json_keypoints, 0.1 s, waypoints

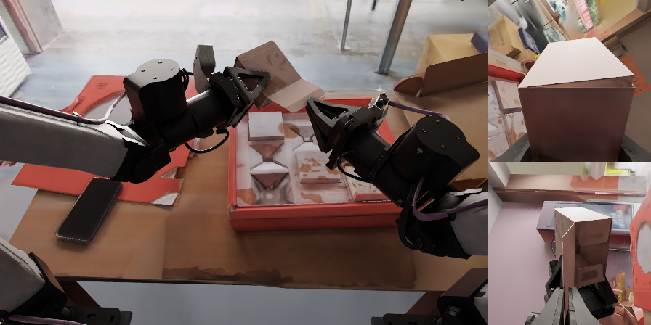R 268 -100 264, 75 64 18, 14 11 -98, 3. L 326 -13 264, 65 -76 1, -38 -32 87, 43. Camera -152 -14 579, 69 4 -73, 3 -100 -3
{"right": {"points": [178.3, -176.7, 242.0, 266.7, -101.7, 275.0, 270.0, -99.1, 252.2]}, "left": {"points": [248.2, 78.1, 263.0, 314.3, -23.1, 291.0, 338.3, -3.0, 236.7]}}

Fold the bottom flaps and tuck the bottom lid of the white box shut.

{"right": {"points": [179.0, -178.2, 240.7, 267.0, -101.9, 271.4, 269.8, -99.5, 249.7]}, "left": {"points": [246.9, 74.8, 253.4, 314.1, -26.0, 277.0, 335.1, -7.4, 227.0]}}
